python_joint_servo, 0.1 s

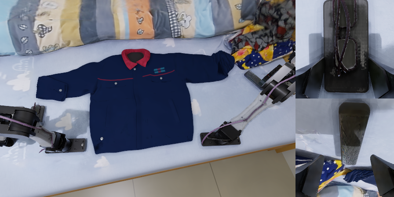R joints -50 124 105 -67 0 95, 311 -714 86, 5 -6 -100, -57 82 -8, 87. L joints 86 84 31 -33 52 85, 125 592 24, 79 -1 -62, -1 -100 0, 76. Camera -209 -18 964, 44 -2 -90, -4 -100 0
right.servo_j([-0.873, 2.162, 1.835, -1.163, -0.004, 1.657])
right.gripper.move(0.087)
left.servo_j([1.503, 1.462, 0.543, -0.578, 0.899, 1.481])
left.gripper.move(0.076)

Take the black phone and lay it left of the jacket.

right.servo_j([-0.871, 2.173, 1.829, -1.159, -0.003, 1.666])
left.gripper.move(0.087)
